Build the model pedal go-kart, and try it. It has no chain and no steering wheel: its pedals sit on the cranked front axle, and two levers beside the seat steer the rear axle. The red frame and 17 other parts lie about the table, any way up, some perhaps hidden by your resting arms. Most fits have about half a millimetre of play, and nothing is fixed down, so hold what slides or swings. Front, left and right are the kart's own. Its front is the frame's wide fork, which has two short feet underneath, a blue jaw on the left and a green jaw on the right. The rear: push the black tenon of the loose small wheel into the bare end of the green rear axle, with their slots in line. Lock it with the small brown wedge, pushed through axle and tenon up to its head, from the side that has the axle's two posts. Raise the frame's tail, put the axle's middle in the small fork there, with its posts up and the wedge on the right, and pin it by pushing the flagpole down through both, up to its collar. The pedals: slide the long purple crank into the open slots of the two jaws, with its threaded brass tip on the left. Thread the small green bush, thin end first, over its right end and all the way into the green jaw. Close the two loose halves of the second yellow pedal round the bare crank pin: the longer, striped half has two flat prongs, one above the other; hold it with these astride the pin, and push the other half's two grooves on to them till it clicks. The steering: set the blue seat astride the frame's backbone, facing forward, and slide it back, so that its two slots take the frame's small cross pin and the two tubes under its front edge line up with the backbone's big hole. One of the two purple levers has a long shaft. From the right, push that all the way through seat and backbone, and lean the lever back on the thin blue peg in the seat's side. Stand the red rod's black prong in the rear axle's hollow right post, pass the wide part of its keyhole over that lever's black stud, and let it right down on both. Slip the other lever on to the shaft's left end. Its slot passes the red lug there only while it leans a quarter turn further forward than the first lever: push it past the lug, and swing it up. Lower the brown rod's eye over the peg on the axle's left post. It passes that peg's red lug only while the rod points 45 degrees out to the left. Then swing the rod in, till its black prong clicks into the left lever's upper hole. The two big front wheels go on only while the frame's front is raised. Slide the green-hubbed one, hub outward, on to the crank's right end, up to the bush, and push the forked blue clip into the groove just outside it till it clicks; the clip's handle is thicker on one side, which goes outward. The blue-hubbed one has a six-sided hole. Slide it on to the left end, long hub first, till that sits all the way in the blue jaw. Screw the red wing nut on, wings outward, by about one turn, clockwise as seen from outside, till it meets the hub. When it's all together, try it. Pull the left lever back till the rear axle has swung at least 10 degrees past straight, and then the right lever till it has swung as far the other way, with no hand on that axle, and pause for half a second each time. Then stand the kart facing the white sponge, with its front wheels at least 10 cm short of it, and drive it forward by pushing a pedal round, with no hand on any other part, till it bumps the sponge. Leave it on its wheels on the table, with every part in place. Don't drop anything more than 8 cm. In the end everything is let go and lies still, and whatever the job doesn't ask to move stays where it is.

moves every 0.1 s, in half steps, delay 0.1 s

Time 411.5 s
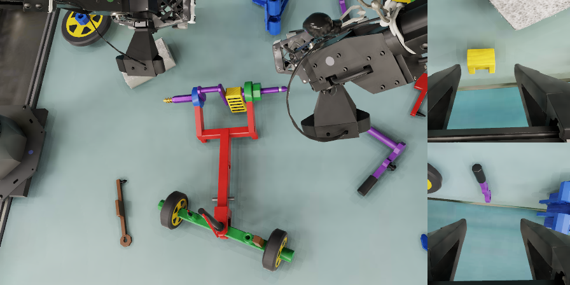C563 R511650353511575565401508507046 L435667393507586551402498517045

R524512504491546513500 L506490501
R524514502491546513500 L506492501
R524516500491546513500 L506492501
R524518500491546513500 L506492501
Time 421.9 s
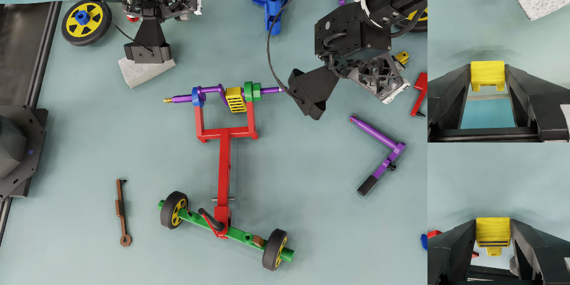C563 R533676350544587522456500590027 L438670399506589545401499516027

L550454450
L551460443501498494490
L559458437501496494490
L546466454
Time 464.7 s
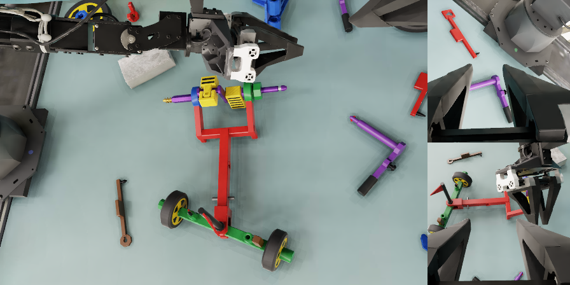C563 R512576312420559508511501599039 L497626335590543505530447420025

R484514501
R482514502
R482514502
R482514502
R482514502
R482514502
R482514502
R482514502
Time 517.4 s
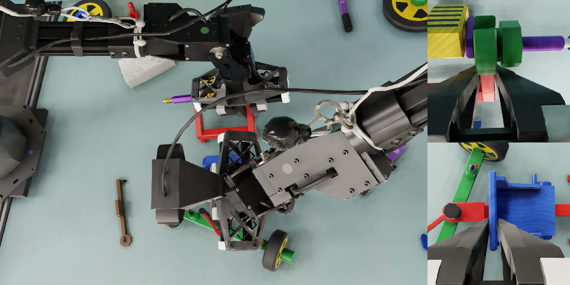C563 R463651292449585516504484599006 L473668332499600495600500497010

hold
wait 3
R498498500500500500514
R498498500500500500511
R502492500500498500507
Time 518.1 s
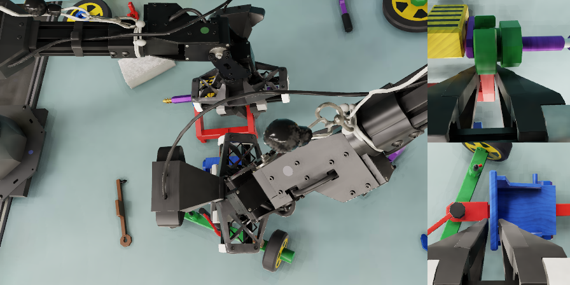C563 R463651291449585515504485599012 L473668332499600495600500497010

R502486504
R505480508
R504474506
R508464503
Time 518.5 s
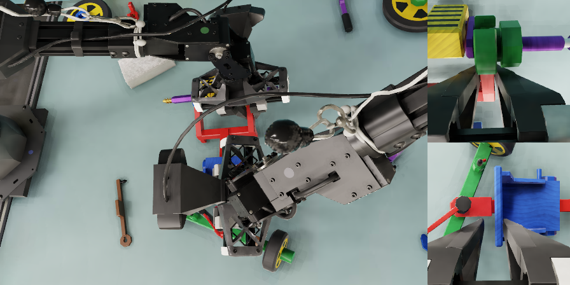C563 R464651291450586515504485599015 L473668332499600495600500497010

R514456501
R518454500
R518454502
R510468505
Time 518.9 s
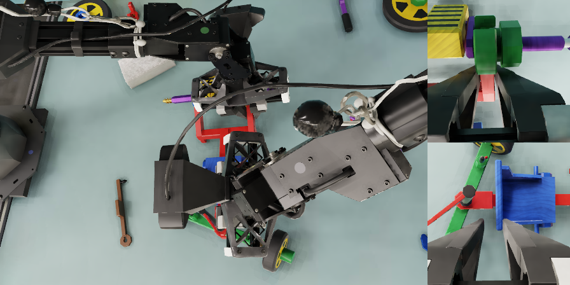C563 R467645289450585515504485599015 L473668332499600495600500497010

R505480508
R503488510
R501490510
R499488510
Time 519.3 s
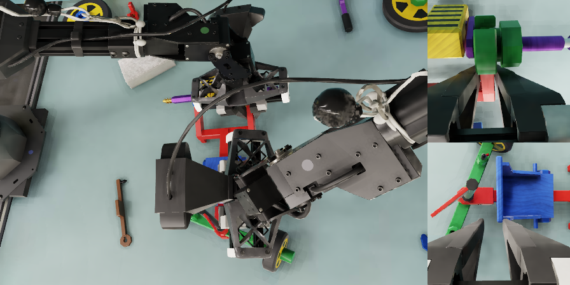C563 R468643289450585515504485599015 L473668332499600495600500497010

R499490510
R501490510
R499488510
R499490510
R501492510
R501492510
R499490510
R499490510
R499490510 L500500500500500500514
R499490510 L498500500500500500512
R499490510 L500494500500500500509
R499492512 L500490500
R501494510 L500484500
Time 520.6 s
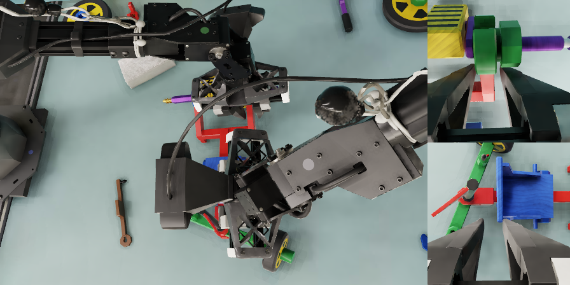C563 R468643289450585514504485599015 L473668332499600495600501497020

R499492510 L502480500
R499494510 L504474502
R499494510 L506470501
R501496510 L508462501
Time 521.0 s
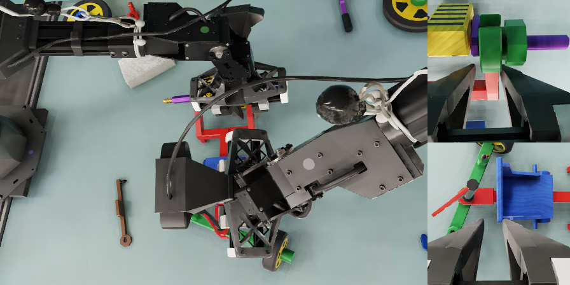C563 R468643289449585514503485599015 L472668332497600495600502496020

R499494510 L508454503
R499496510 L508446503501500494500
R499496508 L508442503501500494500
R499496508 L508442503501500494500
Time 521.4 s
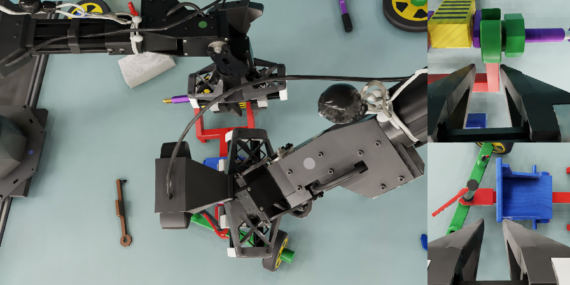C563 R468642289449585514503485599015 L472664332497600495600503496020

R501496508 L508442503501500494500
R501498510 L508452503499500494500
R499496510 L506464503499498494500
R499498510 L506472501499498494500
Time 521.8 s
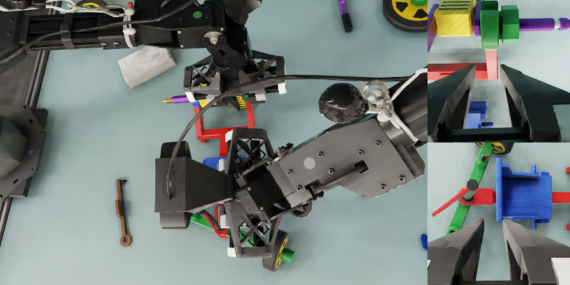C563 R468642289449585514503485599015 L472660332497600495600503496020

R501498508 L506472503499500494500
R499498508 L506474503499500494500
R501496508 L506474503499500494500
R499496510 L506472503499500494500
R499498510 L506474503501500494500
R499498510 L506474503501500494500
R499498508 L506474503499498494500
R499498508 L506474501499500494500
R501498508 L508474503499500494500
R501500508 L508474503499500494500
R500498504 L506474503499498494500
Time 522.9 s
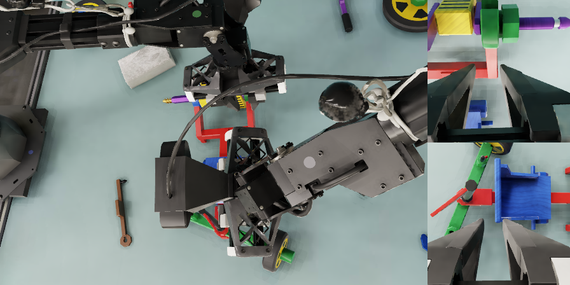C563 R468642289449585515503485599015 L473659332497600495600503496020

R500500504 L506476503501500494500
R500500504 L506476503501500494500
R500500504 L504476502499500494500
R500500504 L504476502499500494500
L504476502499500494500
L504478502
L504478502
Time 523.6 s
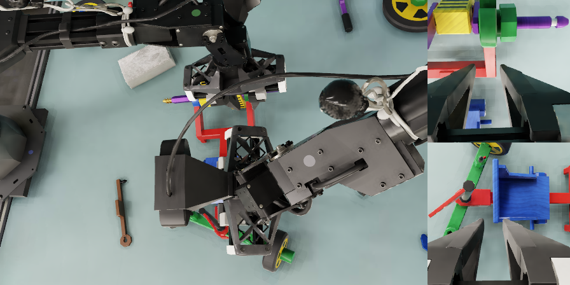C563 R468642290449585515503485599015 L473659332497600495600502496020

L502480504
L502480502
L504478502
L502478502
L504478504
L504478502
L502480504
L502480502
R510486497 L502472502500500498500
R520472494502498498500 L500466500
R532484499505492490500 L498446498500490496500
R544506500508486479500 L496432498499480492500
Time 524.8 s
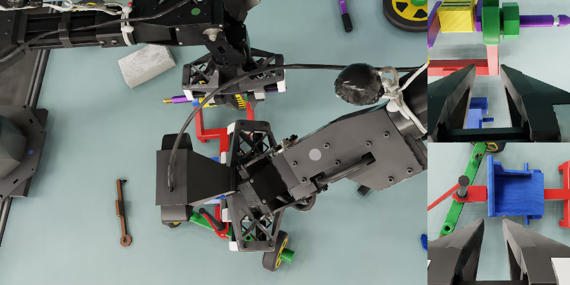C563 R470639291450585516503484599015 L472658332496600495600504497020

R551528504512482471500 L492434497497470486500
R555540509513480467500 L486450495497464486500
R557544511513478465508 L480468498495460486496
R559548513511478463508 L478474500495460488500
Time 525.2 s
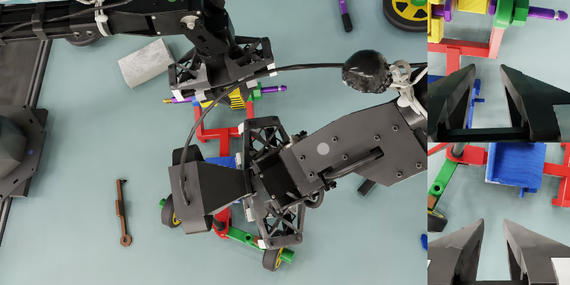C563 R479643292463591517488477596017 L470650331502600494599499516020

R559548513509478463509 L476478500493458489494
R560546515509480461506 L474480500493458489500
R561546513507478461507 L474484500493460489500
R565544510505478459505 L472488500491460489500
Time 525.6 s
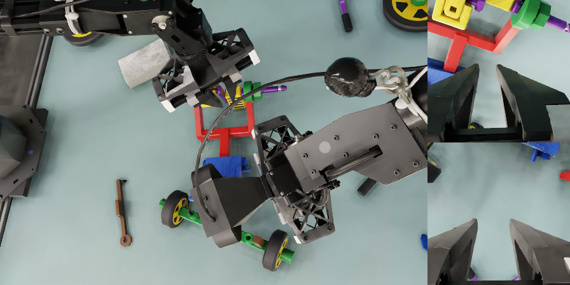C563 R489649295480596519468475591028 L466648330510599491591494541014

R565540508503478460500 L470496501491458489500
R565538508501478460500 L470498501491458489500
R567534506499476460500 L468504503489458491494
R567532506497476460500 L466508501489458491494
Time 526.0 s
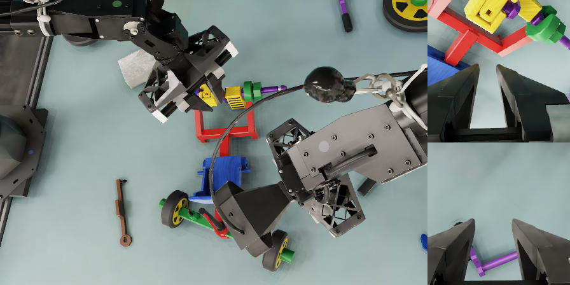C563 R499655296498598519449483584031 L462649330518598490578492563012

R567528504495478462500 L464514503489458491500
R564528502495480462500 L464516503489460491500
R558530503495482466500 L462520503489460491500
R552534504493484470500 L460522505487458493500
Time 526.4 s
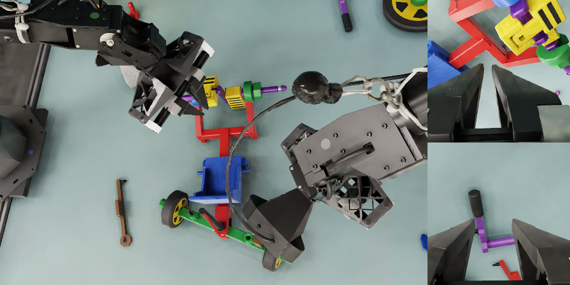C563 R510658297515597517434497575031 L456652330526596489559493581006

R541538505496492480500 L456524506487458493500
R529542506499498488500 L454528506487458493500
R518532502499500492500 L456528506487460493500
R512518501 L458526506489464493500
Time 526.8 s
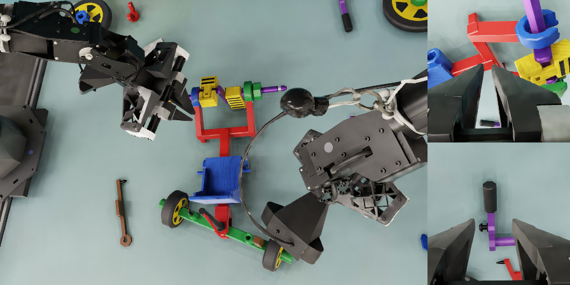C563 R515664298523596517430504572031 L449656330533594490537497593006

R510512501 L470518507494474497500
R508510501 L480520506494482499500
R508510499 L486524503496486498500
R508510499 L488526503496486498500
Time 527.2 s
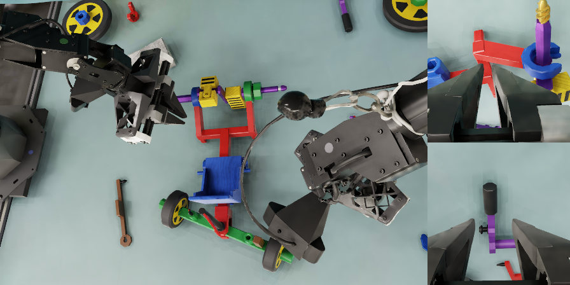C563 R515664298523596517430504571031 L445659331538592491523500597006

R508508499 L488524503496488500500
R508508499 L490520501496492502500
R508508499 L494522501496496502500
R508508499 L496526500
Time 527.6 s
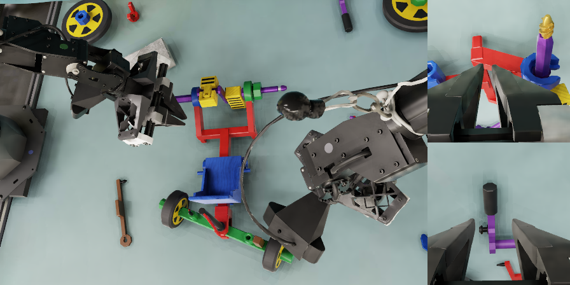C563 R515664298523596517430504571031 L445661331540591492518501598006

R508508499 L496530500
R508506499 L496526502
R506504499 L494520503
L492518503
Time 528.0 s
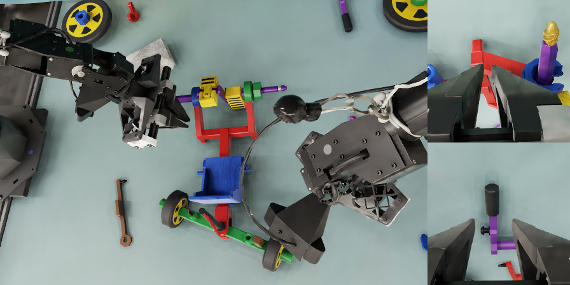C563 R516665298524596516430505572031 L445663331540591491517502598006

L492514503
L492514503
L492514503
L492514503
L492514503
L492514503
L492510501
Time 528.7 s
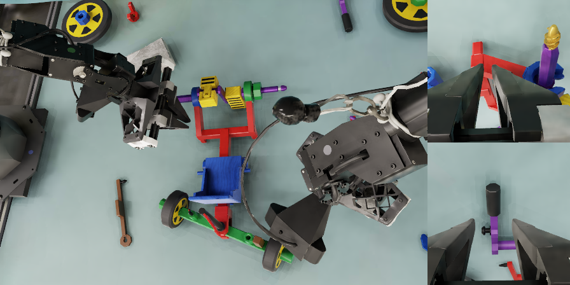C563 R516665298525595516430506572031 L445664331540591491517502598006

L496506502
hold
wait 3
R502510502
R506520503
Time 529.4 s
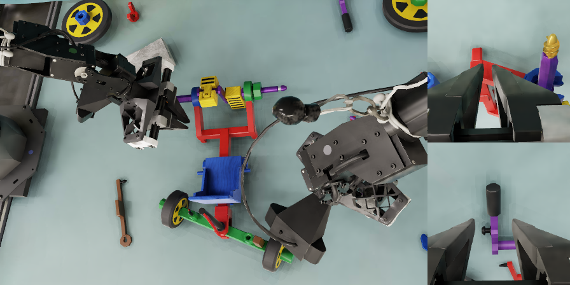C563 R516666298525595516430506572031 L445665331539592491517503599006

R508528505
R509530507
R507528509
R507524507
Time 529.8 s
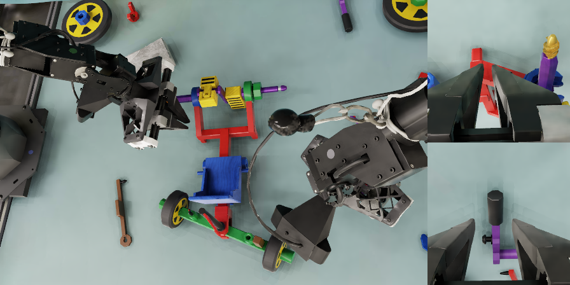C563 R518670299525595516430506571031 L445665331539592491517503599006

R504516506
R503514506
R504516506
R503516506
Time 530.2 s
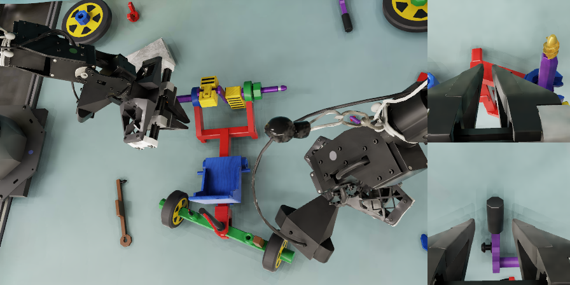C563 R519673299525595516430506571031 L445665331539592491517503599006

R503514506
R503510506
R503510506
R502510504
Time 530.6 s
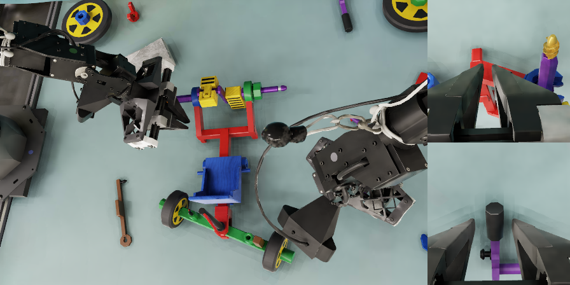C563 R519675300525595516430506571031 L445665331539592491517503599006

R502506504
R502504504
hold
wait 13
R500502502498502500475
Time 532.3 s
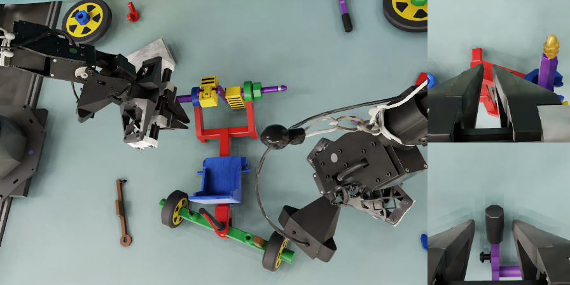C563 R519676300525595516430506571031 L445665331539592491517503599006

R500502502498502500475
R502502502500500500487
R502502502500500500494
R500500500500500500494
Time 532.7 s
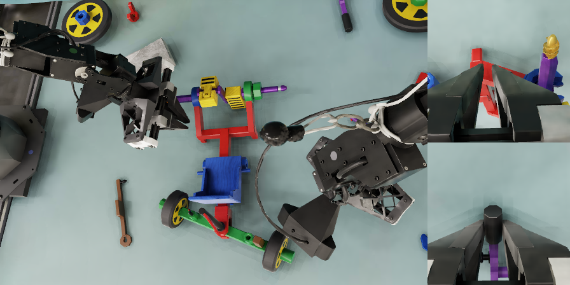C563 R519676300525596516430506571013 L445665331539592491517503599006

R502502500500500500494
R498484500
R498466498
R498448496490496499490
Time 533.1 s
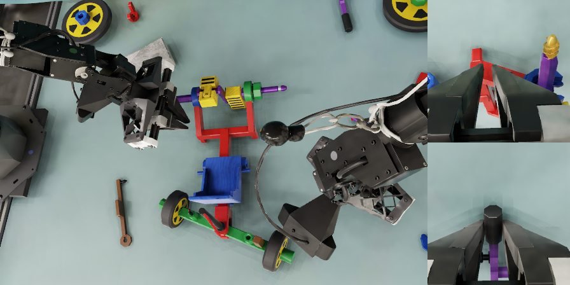C563 R520675300526595516430507571013 L445665331539592491517503599006

R490436495480492498490
R479438494468490501490
R477446492460490501490
R473452490458488506490
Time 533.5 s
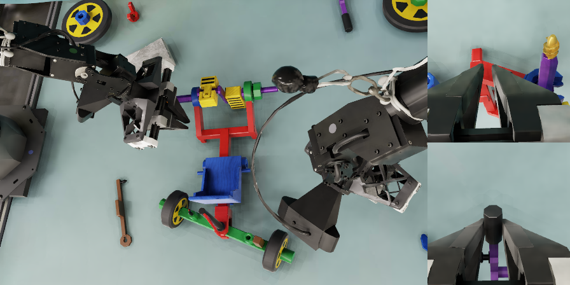C563 R520667300529596505426519564013 L445665331539592491517503599006

R471452490458488508490
R469450493459486514490
R467448493459486516490
R465448495460486520490
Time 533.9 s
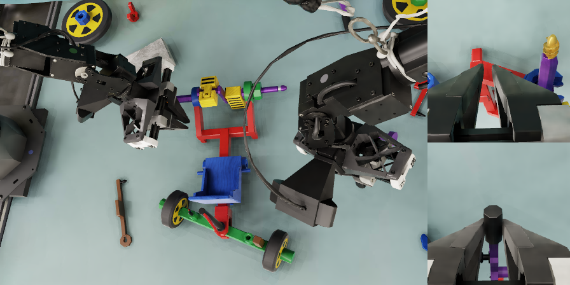C563 R517660299527595483419531550013 L445665331539592491517503599006

R465448495462486521490
R468452497462486523490
R468454499462486523490
R466458501462486525490
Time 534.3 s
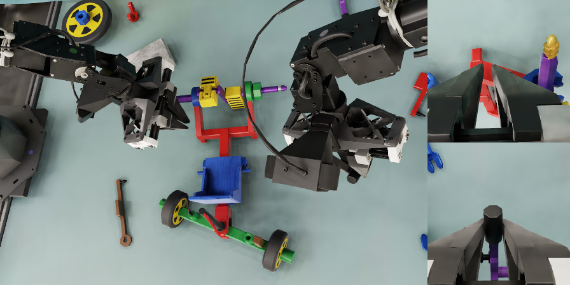C563 R513653298519590461410532530013 L445665331539592491517503599006

R466462501462486525490
R468472503462486525490
R470478505462488523490
R471486509462490521490
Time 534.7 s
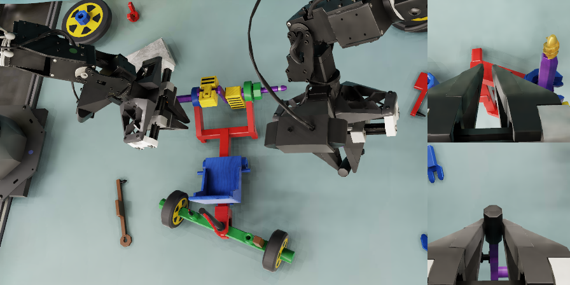C563 R510649299512583445404525516013 L445665331539592491517503599006

R473494510460492522490
R473502510458496522490
R475508512458498522490
R475508514460502522490
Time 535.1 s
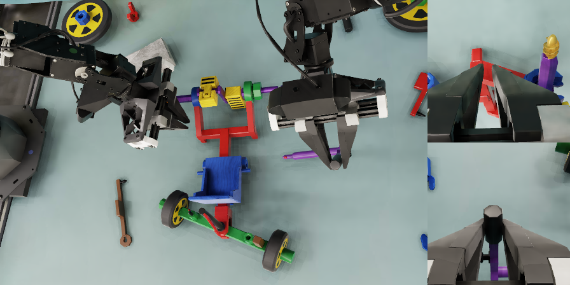C563 R506650301507569428401515504013 L445665331539592491517503599006

R475508516462504523490
R471504517468504521490
R469500515475506516490
R471498513483504513490
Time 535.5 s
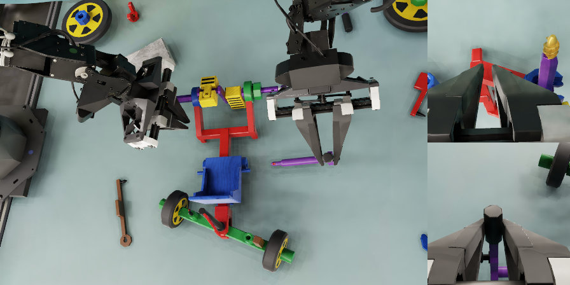C563 R503653303499552415400504503013 L445665331539592491517503599006

R475494508491502509490
R474492506497502506490
R474490504
R474490502
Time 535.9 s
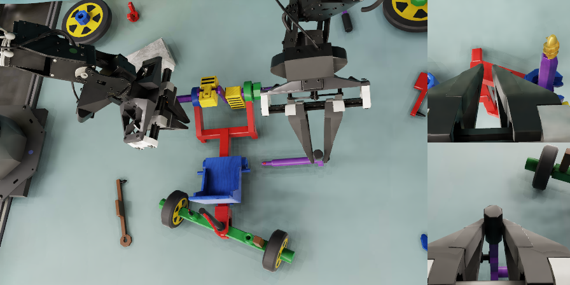C563 R500654304496548412400500504013 L445665331539592491517503599006

R474490500
R482490498
R488490495
R490490495
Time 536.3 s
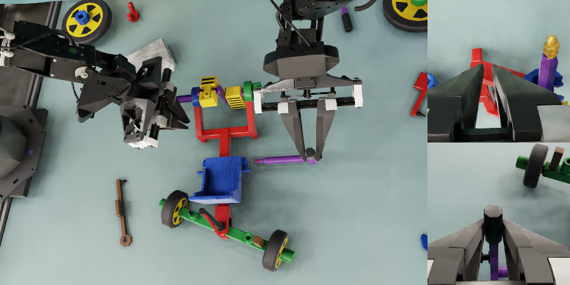C563 R498653305495548412400499505013 L445665331539592491517503599006

R492490495
R492490497
R492490497
R492490497
R492490497
R492490497
R494492497
R494494497
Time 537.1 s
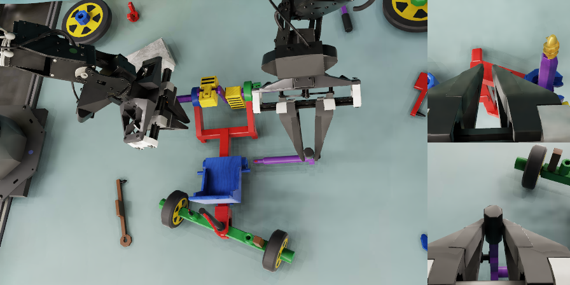C563 R497653305495548412400499505013 L445665331539592491517503599006

R496494496
R496494496
R496494496
R496494496
R496494496
R496494498
R496496498
R498496500
hold
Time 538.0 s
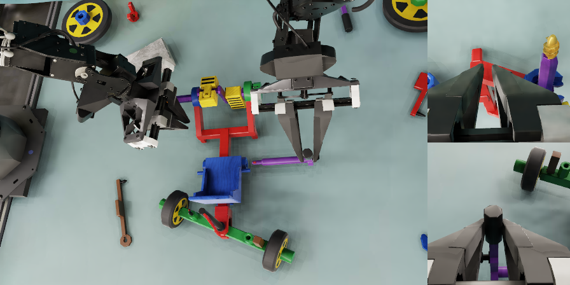C563 R497653305495547412400499504013 L445665331539592491517503599006

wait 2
R496498500 L502506498
R492498501498500500490 L504510500
R490500501 L508514499
R492502499 L508512497498500500500
R492504499 L510510497
R492504497498500500490 L512510497496502498500
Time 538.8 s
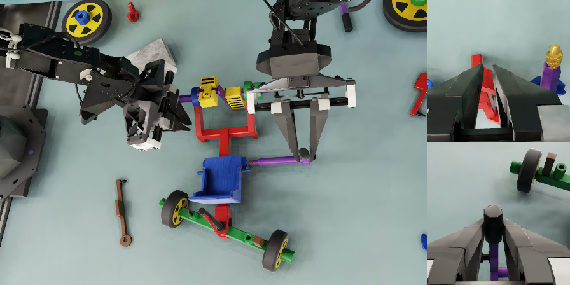C563 R495652305495547412400498504013 L445667331538592490517503599006

R494502499 L514506497
R496502498 L514500501
L514496503
L514496503
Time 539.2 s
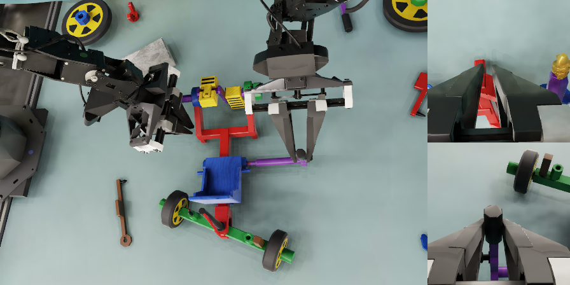C563 R494652305495546412400498505013 L445669330537592489518505598006

L512496501
L510496501
L512494501
L512494501
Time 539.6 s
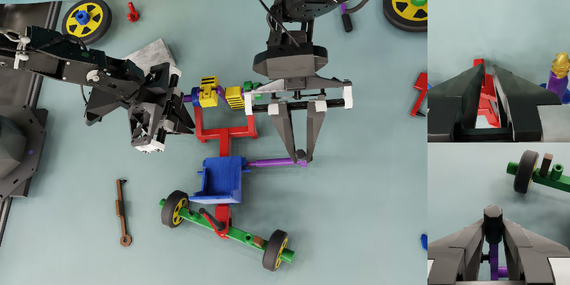C563 R494653305495546411400498505013 L446669330538592489518505598006

L510494501
L508494501
L508494501
L508494501
L508494501
L510492501
L508494501
L506496501
L504498502
L504498502
L504498502
L504498502
L504498502
L504498502
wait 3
